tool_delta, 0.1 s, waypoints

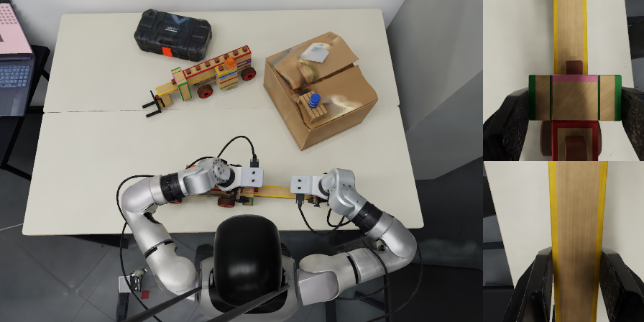R 184 953 220, -24 97 3, 7 -1 100, 31. L 8 916 231, 52 85 -5, -9 0 -100, 63. Camera 1034, -1 95 32, 100 1 0

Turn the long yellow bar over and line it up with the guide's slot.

R503495496500498502469 L499500500501500499460
